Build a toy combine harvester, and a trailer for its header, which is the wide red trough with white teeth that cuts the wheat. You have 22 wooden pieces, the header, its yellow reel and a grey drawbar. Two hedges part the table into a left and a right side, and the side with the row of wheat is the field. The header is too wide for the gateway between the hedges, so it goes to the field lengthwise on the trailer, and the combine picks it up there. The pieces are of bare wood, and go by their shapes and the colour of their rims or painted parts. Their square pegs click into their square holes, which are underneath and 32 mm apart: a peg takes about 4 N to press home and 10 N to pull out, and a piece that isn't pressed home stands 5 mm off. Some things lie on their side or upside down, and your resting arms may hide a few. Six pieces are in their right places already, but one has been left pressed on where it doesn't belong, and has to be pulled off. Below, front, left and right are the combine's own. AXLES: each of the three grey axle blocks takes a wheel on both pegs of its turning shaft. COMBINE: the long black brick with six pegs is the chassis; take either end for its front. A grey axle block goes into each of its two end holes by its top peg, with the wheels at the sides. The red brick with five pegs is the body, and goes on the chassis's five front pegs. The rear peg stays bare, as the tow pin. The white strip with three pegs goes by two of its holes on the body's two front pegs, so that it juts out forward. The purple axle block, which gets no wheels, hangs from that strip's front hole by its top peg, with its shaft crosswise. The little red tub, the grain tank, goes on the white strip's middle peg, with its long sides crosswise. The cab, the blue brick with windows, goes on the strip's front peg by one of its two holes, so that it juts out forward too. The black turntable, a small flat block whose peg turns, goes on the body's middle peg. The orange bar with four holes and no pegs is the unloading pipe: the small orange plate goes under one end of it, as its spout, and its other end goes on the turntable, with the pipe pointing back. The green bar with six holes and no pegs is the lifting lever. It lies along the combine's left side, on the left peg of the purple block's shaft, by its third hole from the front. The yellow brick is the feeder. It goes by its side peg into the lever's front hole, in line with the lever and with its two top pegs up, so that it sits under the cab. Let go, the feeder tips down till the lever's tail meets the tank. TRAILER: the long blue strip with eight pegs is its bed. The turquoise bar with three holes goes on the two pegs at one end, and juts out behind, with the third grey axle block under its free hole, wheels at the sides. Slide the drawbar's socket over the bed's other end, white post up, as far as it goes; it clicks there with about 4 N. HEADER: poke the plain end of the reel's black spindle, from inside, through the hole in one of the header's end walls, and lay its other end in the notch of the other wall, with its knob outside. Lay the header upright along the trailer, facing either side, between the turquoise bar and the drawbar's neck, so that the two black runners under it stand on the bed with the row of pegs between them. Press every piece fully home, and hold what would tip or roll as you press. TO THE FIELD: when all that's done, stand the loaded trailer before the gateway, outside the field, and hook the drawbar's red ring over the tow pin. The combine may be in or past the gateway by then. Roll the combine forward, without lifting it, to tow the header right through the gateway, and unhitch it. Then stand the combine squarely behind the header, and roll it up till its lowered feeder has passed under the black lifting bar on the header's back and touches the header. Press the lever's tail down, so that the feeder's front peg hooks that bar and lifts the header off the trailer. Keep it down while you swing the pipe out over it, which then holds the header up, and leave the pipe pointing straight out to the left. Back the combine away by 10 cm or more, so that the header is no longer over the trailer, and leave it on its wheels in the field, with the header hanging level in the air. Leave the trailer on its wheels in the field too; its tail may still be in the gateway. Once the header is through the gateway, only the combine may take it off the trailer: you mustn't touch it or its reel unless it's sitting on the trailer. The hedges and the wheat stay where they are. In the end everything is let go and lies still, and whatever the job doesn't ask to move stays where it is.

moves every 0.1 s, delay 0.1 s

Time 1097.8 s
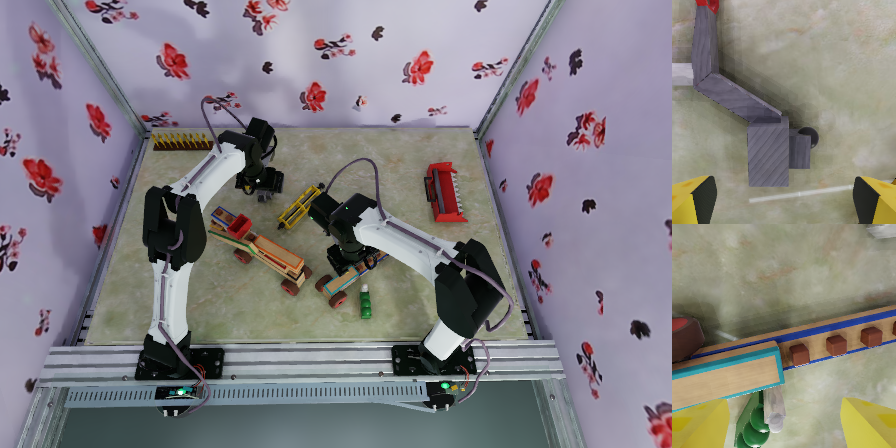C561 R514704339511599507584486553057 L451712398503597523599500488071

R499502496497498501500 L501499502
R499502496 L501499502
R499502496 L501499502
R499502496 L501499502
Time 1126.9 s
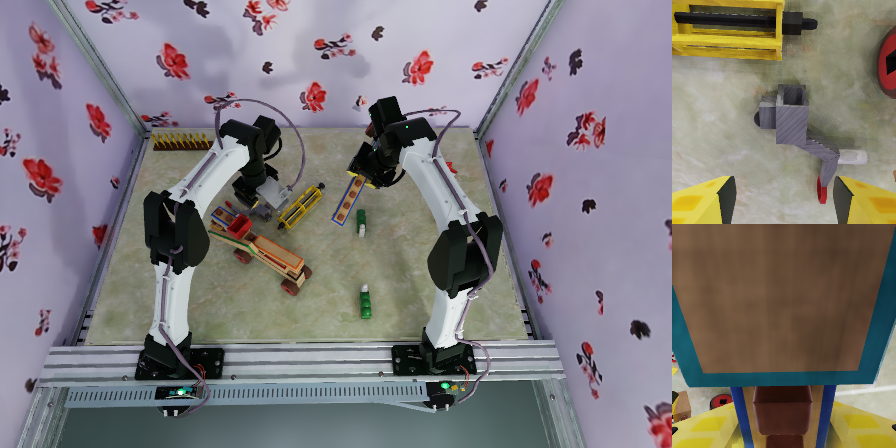C561 R516680386465590526584542467031 L450702384497600505441502419051

R496488513507499505490 L500513498495501496500
R496488512507499505490 L500513497494501496500
R497488512507499504490 L500513497494501496500
R497488512507499504490 L500513498495501496500
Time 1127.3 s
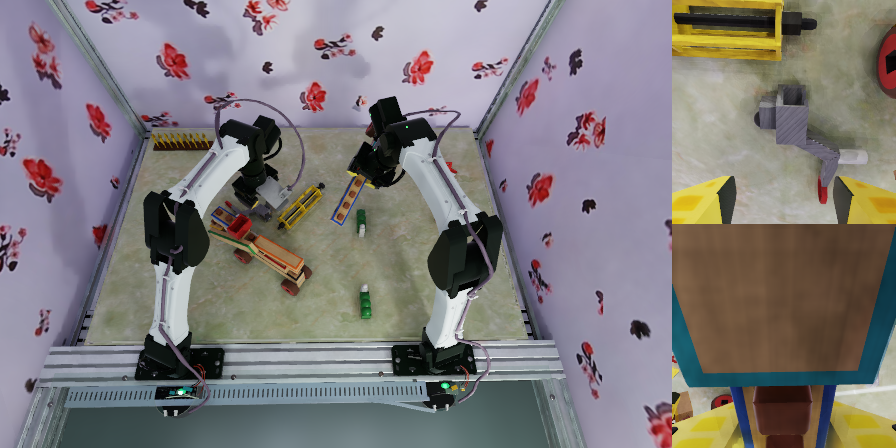C561 R516680386465590526584542466031 L450702384497600505441502419051

R497488512507499504490 L500513498495501496500
R497488512507499504490 L500513498495501496500
R497488512507499504490 L500513497494501496500
R497488512507499504490 L500513497494501496500
R497489511507499504490 L500513498495501497500
R497490508506499503490 L501512497495501498500
R497492505504499502490 L501512497495501498500
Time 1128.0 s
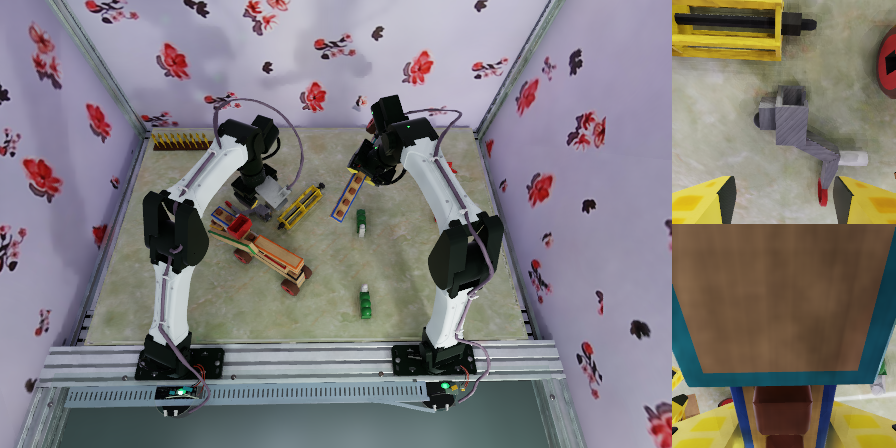C561 R516679389462588529583546468031 L450703385498600505441503419051

R498493502503499501490 L501512497496501498500
R499494501 L501512497496501498500
R499494501 L501511497496501498500
R499494501 L501511497496501498500
R499494501 L501511497496501498500
R499494501 L501511497496501498500
R499494501 L501511497496501498500
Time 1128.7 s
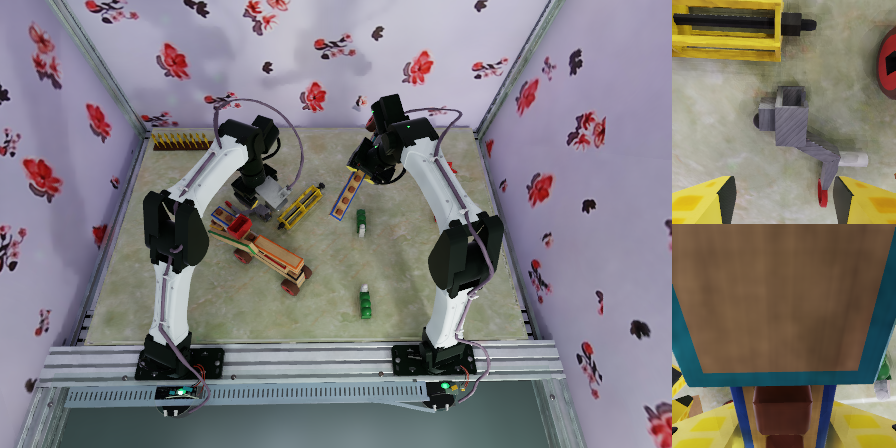C561 R516679389462588530583547468031 L450703384498600504441503419051

R499494500 L500511498496501498500
R499494500 L500510499497501499500
R499494501 L500506500
R499494501 L500503500
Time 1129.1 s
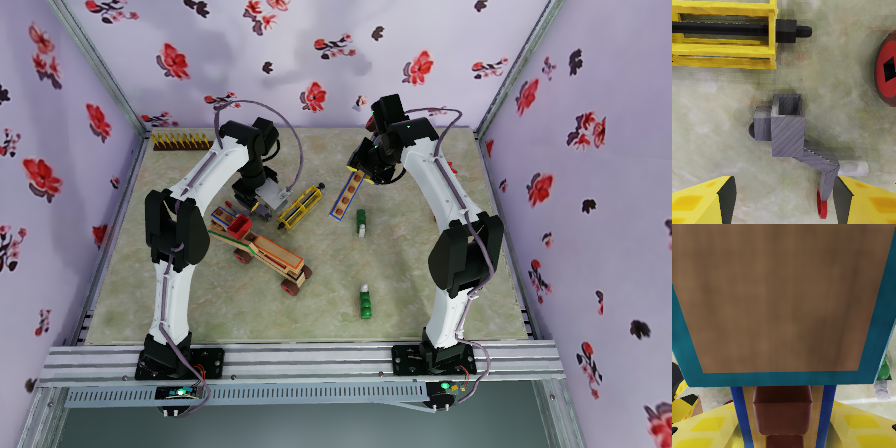C561 R516679389462588530583547468031 L450705384499600501440501420051

R499494500
R499494501
R499494500
R499494501
R499494500
R499494500
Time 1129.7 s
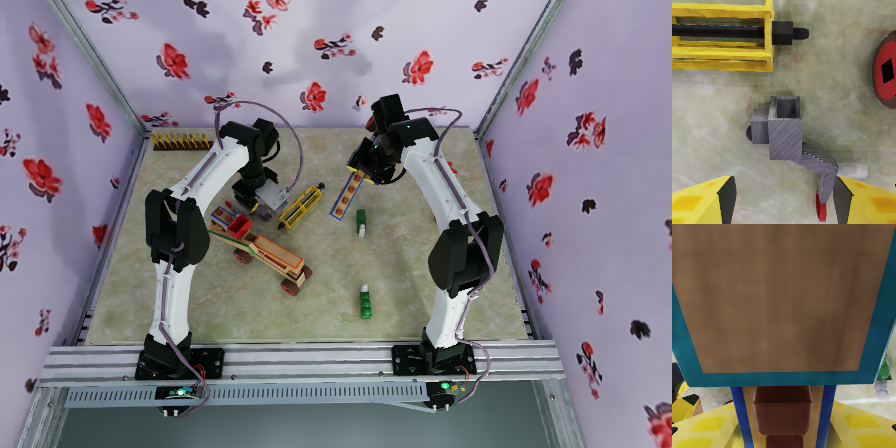C561 R516679389462588530583547468031 L450705384500600500440500420051

R499494501
R499494500
R499494500
R499494500 L500508499
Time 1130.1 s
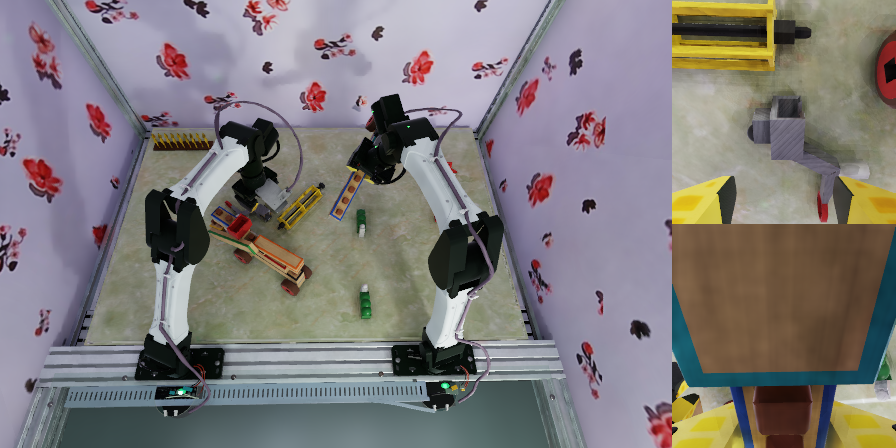C561 R516679389462588530583547468031 L450706384500600501440501420051

R499494500 L500516499
R499494501 L500521499
R499494500 L502516503
R499495500 L503512505503500498500
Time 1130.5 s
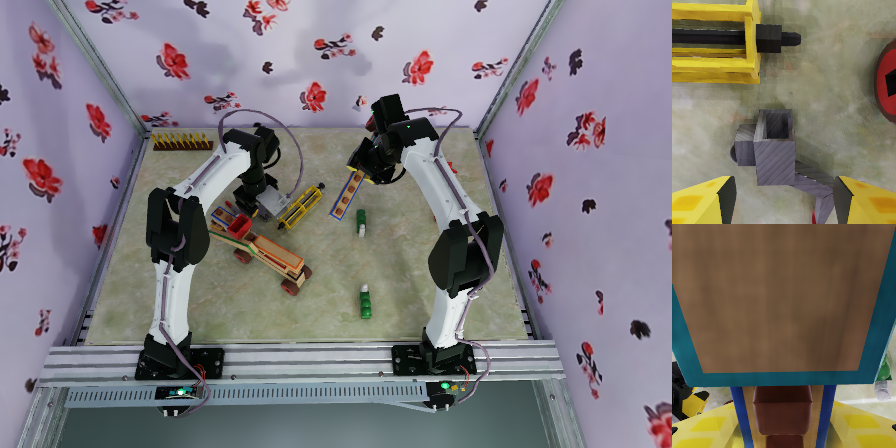C561 R516679389462588530583547468031 L450712382499600498440497420051

R499495500 L503505506504500498500
R499495500 L502504504503500498500
R499495500 L502503504503500499500
R499495500 L502503503
